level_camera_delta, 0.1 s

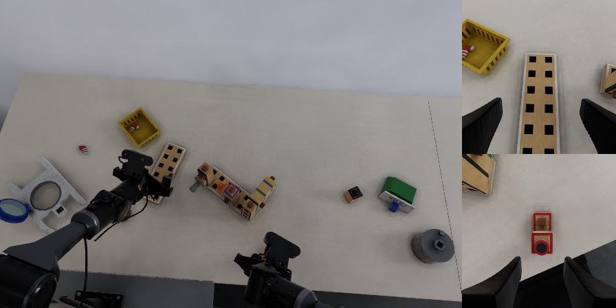R 95 869 53, 11 97 23, 87 2 -50, 48. L -212 874 312, 23 74 63, 93 2 -36, 86. Camera 966, 0 92 39, 100 0 0

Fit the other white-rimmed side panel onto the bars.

R504488496499500498501 L512538538505502496501
